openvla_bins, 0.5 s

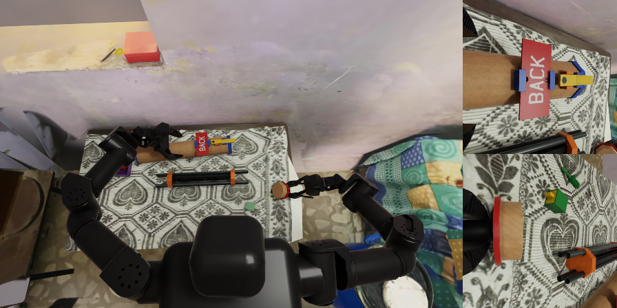R 254 171 1144, -81 25 53, -7 -94 34, 26. L -222 -33 1164, 71 17 68, 12 93 -35, 94. Camera 1153, -1 -35 -94

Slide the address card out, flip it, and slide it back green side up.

129 128 128 127 126 128 134 128 129 129 128 128 128 254
